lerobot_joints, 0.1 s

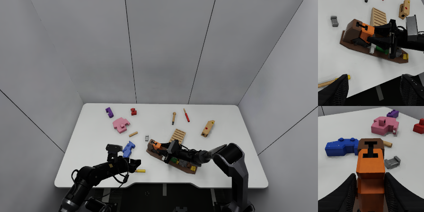R joints 34 120 -43 -34 -56 9, 315 30 84, 42 86 -30, 90 -44 0, 30. L joints -20 41 -34 -27 45 1, 177 160 236, 49 -56 -67, -31 -83 46, 60. Camera -101 59 970, 63 -2 -77, 0 -100 2
{"right_j1.pos": 34.4, "right_j2.pos": 120.1, "right_j3.pos": -42.6, "right_j4.pos": -34.3, "right_j5.pos": -56.4, "right_j6.pos": 8.8, "right_grip.pos": 30, "left_j1.pos": -19.8, "left_j2.pos": 41.0, "left_j3.pos": -34.3, "left_j4.pos": -26.9, "left_j5.pos": 45.5, "left_j6.pos": 0.6, "left_grip.pos": 60}

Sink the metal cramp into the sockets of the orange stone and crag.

{"right_j1.pos": 34.4, "right_j2.pos": 120.1, "right_j3.pos": -42.6, "right_j4.pos": -34.3, "right_j5.pos": -56.4, "right_j6.pos": 8.8, "right_grip.pos": 0, "left_j1.pos": -17.4, "left_j2.pos": 50.7, "left_j3.pos": -40.3, "left_j4.pos": -29.7, "left_j5.pos": 47.8, "left_j6.pos": -6.8, "left_grip.pos": 60}
